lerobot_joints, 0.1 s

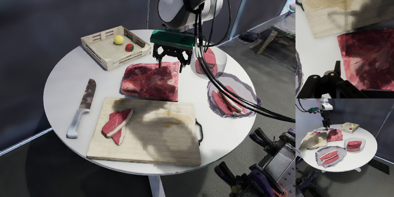R joints 15 32 -14 -103 13 132 54, 644 37 150, -3 3 -100, 85 53 -1, 80. Camera 227 501 606, 54 -46 -71, -62 -78 3
{"j1.pos": 15.4, "j2.pos": 31.8, "j3.pos": -13.9, "j4.pos": -103.4, "j5.pos": 12.5, "j6.pos": 132.2, "j7.pos": 54.2, "grip.pos": 91}

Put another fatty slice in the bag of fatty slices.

{"j1.pos": 20.7, "j2.pos": 31.3, "j3.pos": -15.1, "j4.pos": -104.9, "j5.pos": 11.1, "j6.pos": 135.1, "j7.pos": 64.0, "grip.pos": 90}
